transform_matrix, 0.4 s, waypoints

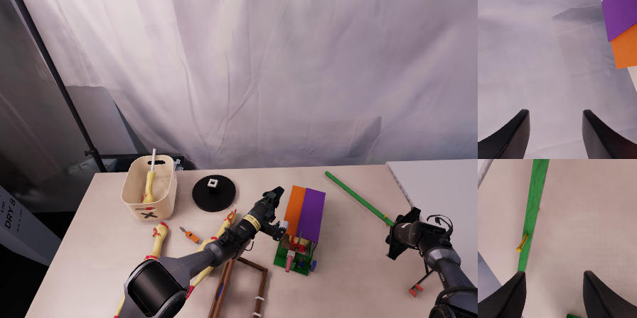R 310 -440 160, 49 -23 -84, -65 55 -53, 45. L 408 -75 242, 75 -65 -7, 7 18 -98, 44. Camera -63 51 894, 70 -1 -71, -3 -100 -2
right matrix: -0.584 -0.647 0.490 0.310 -0.802 0.551 -0.229 -0.440 -0.122 -0.527 -0.841 0.160; gripper: 0.045
left matrix: -0.654 0.070 0.753 0.408 -0.734 0.182 -0.654 -0.075 -0.183 -0.981 -0.067 0.242; gripper: 0.044

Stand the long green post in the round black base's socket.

right matrix: -0.761 -0.450 0.468 0.345 -0.596 0.770 -0.228 -0.513 -0.258 -0.452 -0.854 0.111
left matrix: -0.653 0.073 0.754 0.408 -0.737 0.171 -0.654 -0.075 -0.177 -0.983 -0.058 0.245; gripper: 0.045
